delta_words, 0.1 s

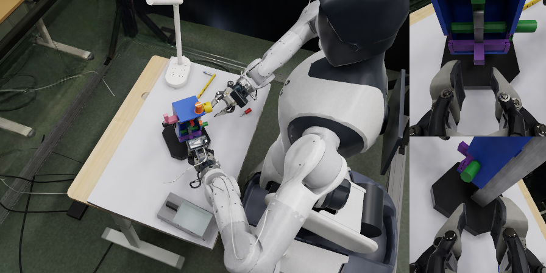R 34 1116 829, -76 25 -60, -63 -51 59, 30. L -34 1132 684, -38 28 88, 92 0 39, 32. Camera 1244, 0 84 54, 100 0 0

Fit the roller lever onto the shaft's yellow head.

R left 5 down 2 away 15 tipaway 3 tipright 5 close 1 L left 28 up 28 near 11 tipnear 2 ccw 1 tipright 1 open 22
